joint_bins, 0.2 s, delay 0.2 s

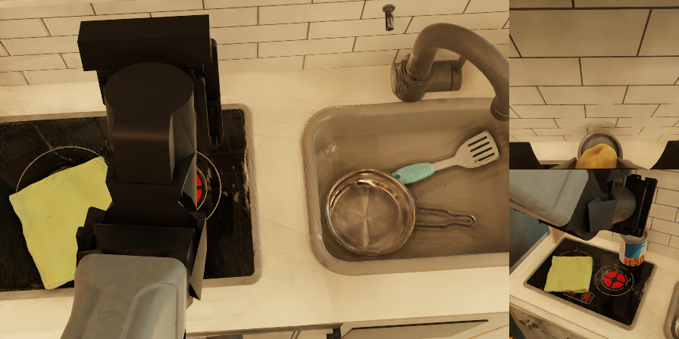R joints -7 103 51 24 -6 -3, 467 -41 130, 88 0 -48, -1 -100 0, 42. Camera 180 -101 811, 29 -2 -96, -7 -100 0

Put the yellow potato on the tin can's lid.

128 133 129 131 128 128 0
